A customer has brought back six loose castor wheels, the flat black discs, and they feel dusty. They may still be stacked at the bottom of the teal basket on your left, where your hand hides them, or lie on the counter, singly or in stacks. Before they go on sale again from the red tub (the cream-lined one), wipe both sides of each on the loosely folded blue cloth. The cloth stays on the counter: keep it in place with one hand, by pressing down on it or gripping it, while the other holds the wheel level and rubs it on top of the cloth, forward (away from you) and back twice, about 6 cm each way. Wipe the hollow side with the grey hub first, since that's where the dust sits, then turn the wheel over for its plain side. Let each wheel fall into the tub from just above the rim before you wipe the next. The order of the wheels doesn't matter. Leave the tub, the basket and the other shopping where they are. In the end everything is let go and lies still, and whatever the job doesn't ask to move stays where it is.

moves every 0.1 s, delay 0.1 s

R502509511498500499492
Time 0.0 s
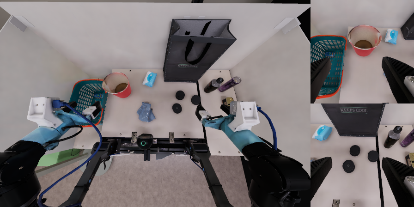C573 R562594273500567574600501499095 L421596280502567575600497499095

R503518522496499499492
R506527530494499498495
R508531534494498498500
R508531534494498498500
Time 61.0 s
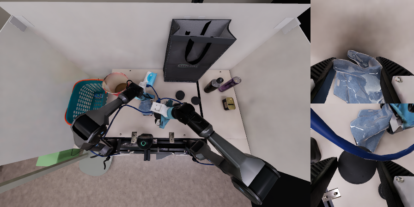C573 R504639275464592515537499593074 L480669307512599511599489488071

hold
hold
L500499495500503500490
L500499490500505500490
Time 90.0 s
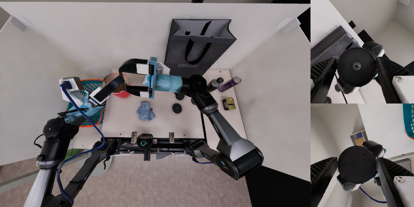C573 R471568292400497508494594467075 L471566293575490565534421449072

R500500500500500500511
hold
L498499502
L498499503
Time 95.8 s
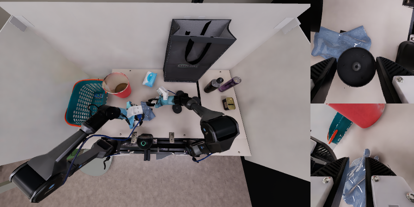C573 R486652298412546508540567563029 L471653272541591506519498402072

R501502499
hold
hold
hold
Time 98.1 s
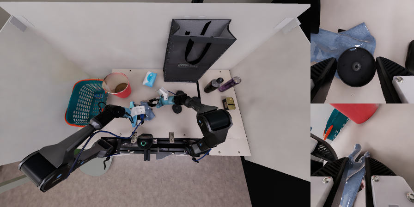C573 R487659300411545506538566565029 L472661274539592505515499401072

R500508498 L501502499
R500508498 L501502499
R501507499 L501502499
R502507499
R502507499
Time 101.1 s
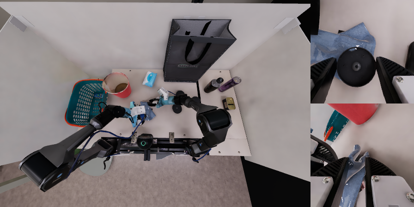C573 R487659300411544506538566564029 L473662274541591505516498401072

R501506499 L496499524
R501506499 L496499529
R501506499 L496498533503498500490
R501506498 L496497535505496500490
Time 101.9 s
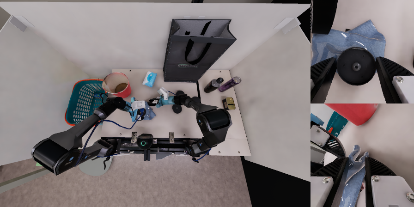C573 R487659300411544507538567564029 L472663282540592498513493401072

R501505498 L499492525506497499490
R501505498 L499492524505497499490
R501505497 L499491521505498499490
R501505498 L500491519506498499490
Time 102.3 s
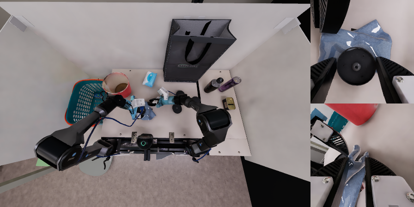C573 R487659300411544507538567564029 L471664285540592498513492401072

R501505498 L500491517506498499490
R501505497 L500491516506498499490
R501505497 L500491516506498499490
R501505498 L500491516506497499490
R501505498 L500492514505498499490
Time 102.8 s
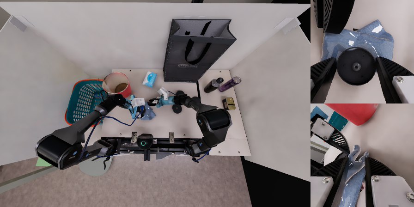C573 R487659300411544507538567564029 L471663286540592500514494401072

R501505497 L501493510504498499490
R501505497 L501495506
R501505498 L500497501
R501505498 L500498497
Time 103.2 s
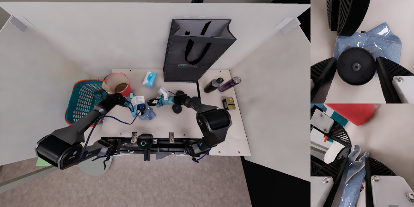C573 R487659300411544507538567564029 L471662290540591505516498401072

R501505497 L500499496
R501504497 L500499496
R501504497 L500499496
R501505497 L500500496
R501505497 L500500496
R501504497 L500500497
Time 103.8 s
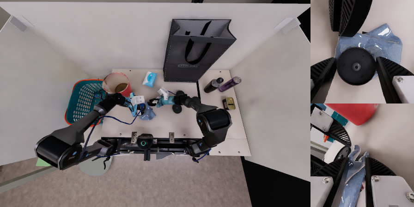C573 R487659300411544507538567564029 L471662290541591505516498401072

R501504497 L500500498
R501504497 L499501498
R501504497 L499501498
R501505497
R501505497
R501504497
R501504497 L501503489
R501504497 L502505480
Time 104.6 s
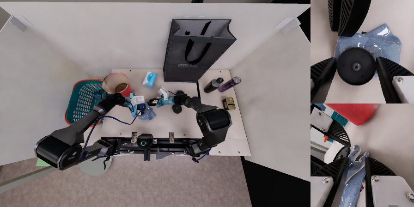C573 R487659300411544507538567564029 L471662289541591505516498401072

R501505497 L503505475
R501505497 L505504476
R501504497 L505502481
R501504497 L505502484
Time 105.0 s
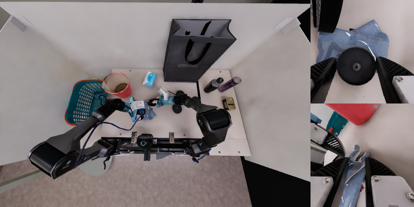C573 R487659300411544507538567564029 L471663281540592504515497401072

R501505497 L504502487
R501504497 L504502489
R501504497 L503502490
R501504497 L503503490
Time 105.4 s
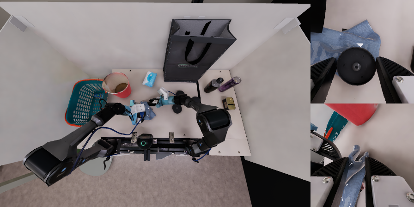C573 R487659300411544507538567564029 L472663277540591504516498401072

R501504497 L502503491
R501505497 L502504491
R501504497 L502503494
R501504497 L502503496
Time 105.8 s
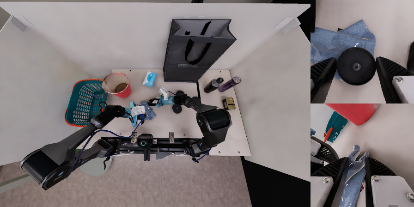C573 R487659300411544507538567564029 L472663274540591504516498401072

R501505497 L501502498
R501505497 L501502499
R501504497 L501502500
R501504497 L501502500
R501504497
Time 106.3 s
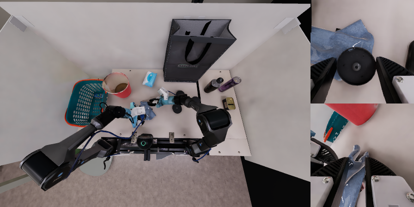C573 R487659300411544507538567564029 L473663274540591504516498401072

R501504497
R501504497
R501504497
R501504497
R501504497
R501504497
R501504497 L499500510
R501504497 L498500519
R501504497 L497499527
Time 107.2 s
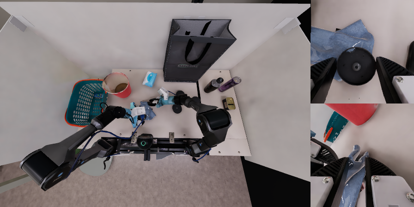C573 R487659300411544507538567564029 L473663274540592503515497401072

R501504497 L496498532
R501504497 L496498535502497500490
R501504497 L496498535503497500490
R501504497 L497499531503497500490
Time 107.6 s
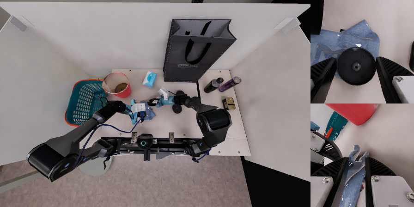C573 R487659300411544507538567564029 L472663280540592501514495401072

R501505497 L497499524503498500490
R501504497 L497498520
R501504497 L497497519
R501504497 L497497519
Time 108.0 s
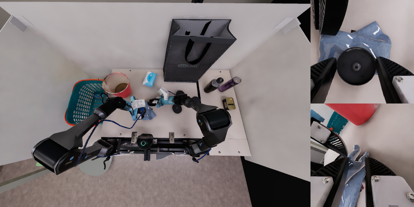C573 R487659300411544507538567564029 L472663285540592502515496401072

R501504497 L497497518
R501504497 L497497514
R501504497 L497497512
R501504497 L497498511
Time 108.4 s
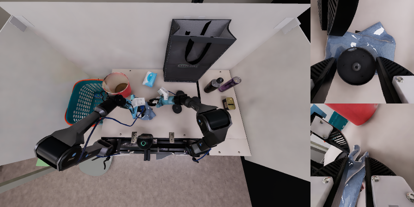C573 R487659300411544507538567564029 L472663286540592502515495401072

R501504497 L498498510
R501504497 L498498510
R501504497 L498497509
R501504497 L498498508
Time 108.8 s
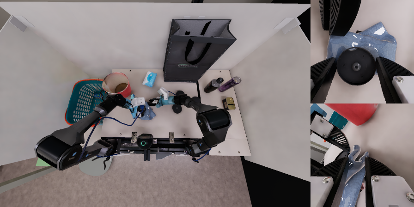C573 R487659300411544507538567564029 L472663288540592502515496401072

R501504497 L499499505
R501504497 L499499503
R501504497
R501504497
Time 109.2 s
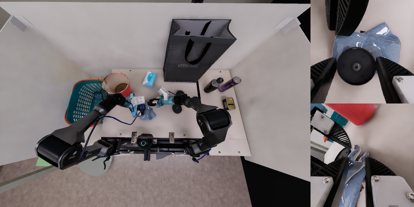C573 R487659300411544507538567564029 L471663289540592504516497401072

R501504497
R501504497 L501500498
R501504497 L501500498
R501504497 L500500498
R501504497
R501504497
R501504497
R501504497
R501504497 L500502498
R501504497 L500504499
R501504497 L500503499
R501504497 L500503499
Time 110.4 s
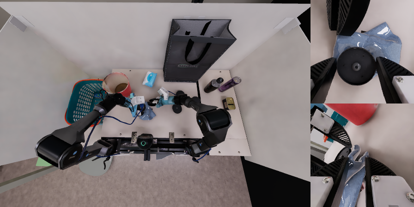C573 R487659300411544507538567564029 L471663290540592504515498401072

R501504497 L500503499
R501504497 L500503499
R501504497 L500503499
R501504497 L500503499
R501504497 L500503499
R501504497 L500502498
R501504497 L500502498
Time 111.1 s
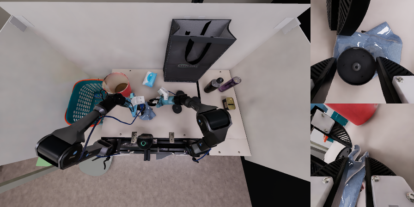C573 R487659300411544507538567564029 L471663290540592504516498401072

R501504497 L500502499
R501504497
R501504498 L499501499
R501504498 L499501499
R501504497
R501504497
R501504497
R501504497 L501502489
R501504497 L502504480
R501504497 L504504467
R501504497 L506503455
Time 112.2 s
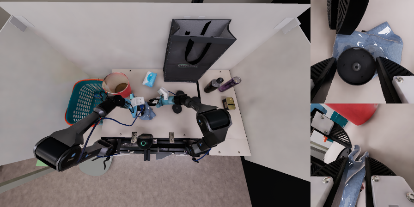C573 R487659300411544507538567564029 L471664288540591509518501402072

R501504498 L506502461497502500490
R501504498 L506502464496503501490
R501504498 L505502468496504501490
R501504498 L502501483497503501490
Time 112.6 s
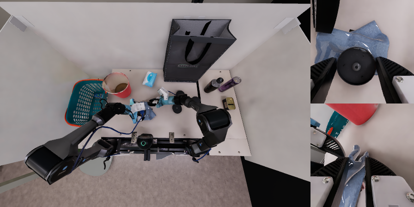C573 R487659300411544507538567564029 L472664280541591509520501402072

R501504498 L500501498497504501490
R501504499 L497501515497504501490
R501504499 L496501529497504501490
R501504499 L497501525
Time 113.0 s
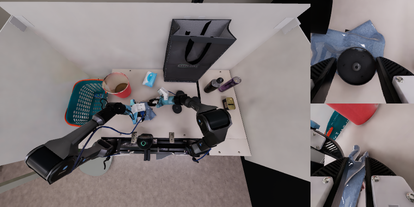C573 R487659300411544507538567564029 L472664280540591502514496401072

R501504499 L497500529
R501504499 L497500533504497500490
R501504499 L499499519504497500490
R501504498 L501499505505497500490
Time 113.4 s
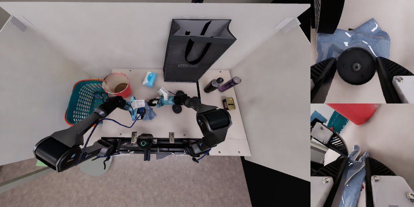C573 R487659300411544507538567564029 L471664283540592498512493401072

R501504498 L504499489505497500490
R501504498 L505500475505497500490
R501504498 L505499477
R501504499 L505499473
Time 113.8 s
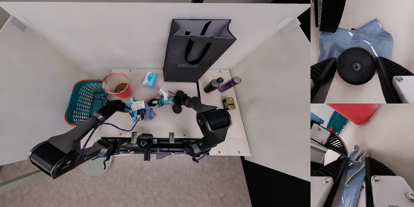C573 R487659300411544507538567564029 L472664282540591508518501402072

R501504499 L505500471497502500490
R501504499 L502501485497503500490
R501504499 L500501501497503501490
R501504499 L497500518497503501490
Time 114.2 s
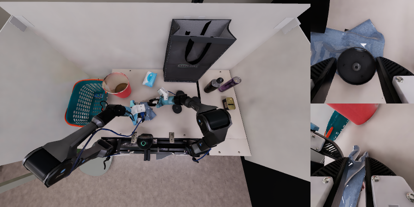C573 R487659300411544507538567564029 L473664278541591507518500402072

R501504499 L496499531498502501490
R501503499 L497499528
R501504499 L497499531
R501504499 L497499533504498500490
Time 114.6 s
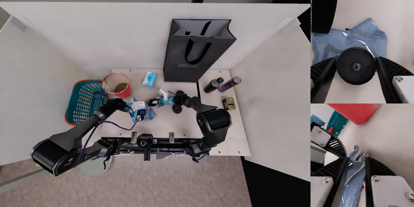C573 R487659300411544507538567564029 L472664282540592499513493401072

R501504499 L499499519505498500490
R501503499 L502499505505498500490
R501504499 L503498495505497499490
R501504499 L504498489505497499490
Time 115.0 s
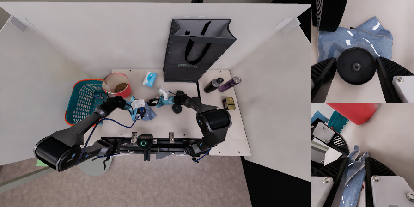C573 R487659300411544507538567564029 L471665283540592501515495401072

R501504499 L505497484503499500490
R501504499 L505498481
R501504499 L505498481
R501504499 L504499480
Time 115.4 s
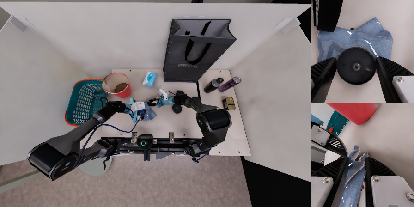C573 R487659300411544507538567564029 L472665281540591508519500402072

R501504499 L504499480498503500490
R501504499 L504500481498503500490
R501504499 L503500481498503500490
R501504499 L503500480498503500490
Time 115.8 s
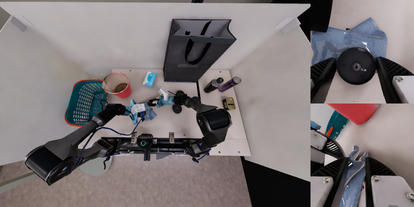C573 R487659300411544506538567564029 L472664279540591508519501402072

R501504499 L503500482497503500490
R501504499 L503500485497503501490
R501504499 L502500487497503501490
R501504499 L502499488497502501490
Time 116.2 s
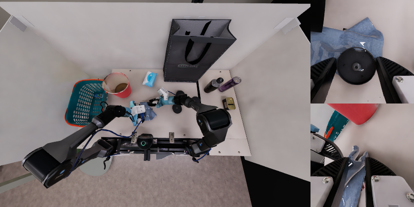C573 R487659300411544506538567564029 L472664277540591508519501402072

R501504499 L502500488498503501490
R501504500 L502500488498503500490
R501504499 L501500490498503500490
R501504499 L501500492498502500490
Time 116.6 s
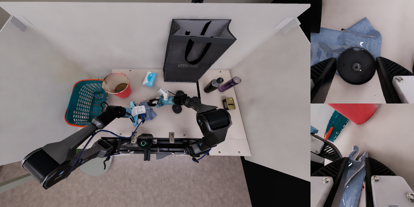C573 R487659300411544506538567564029 L473664276540591508518500402072

R501504499 L500500494
R501504500 L500500497
R501504500
R501504500
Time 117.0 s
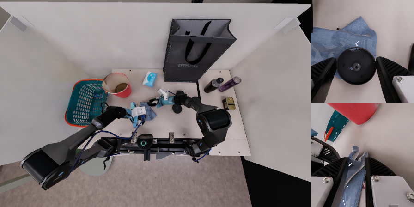C573 R487659300411544506538567564029 L473664274540591505516498401072

R501503499 L500500502
R501504500 L500500502
R501504500 L500499503
R501503500 L500499503
R501504500 L500500502
R501504500 L500499502
R501504499 L500499502
R501504500 L497494502
R501504500 L495488501
R503501500 L496478501
R504499500 L497471503
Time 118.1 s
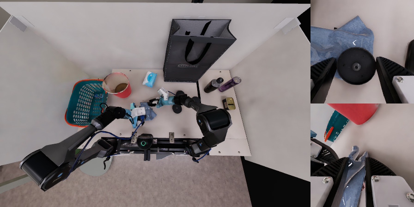C573 R487659300411544506538567564029 L472663271540592502514496401072

R504491501 L499463508
R504484501 L500459511503498500490
R503475504 L500461511503498500490
R502466508 L499464510503498499490
